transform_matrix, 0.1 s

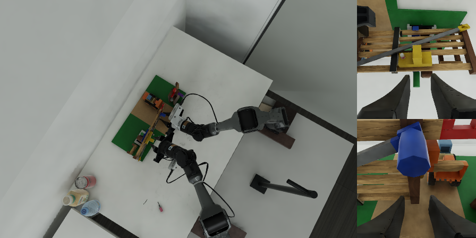R 473 -44 41, 87 2 -49, 2 -100 -2, 30. L 437 87 161, 69 2 -72, -3 100 0, 26. Camera 291 131 1440, 8 -14 -99, -86 -50 0
right matrix: 0.489 0.017 0.872 0.473 -0.010 -1.000 0.025 -0.044 0.872 -0.021 -0.489 0.041; gripper: 0.030
left matrix: -0.721 -0.027 0.693 0.437 -0.017 1.000 0.021 0.087 -0.693 0.003 -0.721 0.161; gripper: 0.026

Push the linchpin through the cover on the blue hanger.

right matrix: 0.488 0.016 0.873 0.472 -0.009 -1.000 0.024 -0.044 0.873 -0.019 -0.488 0.042
left gripper: 0.027
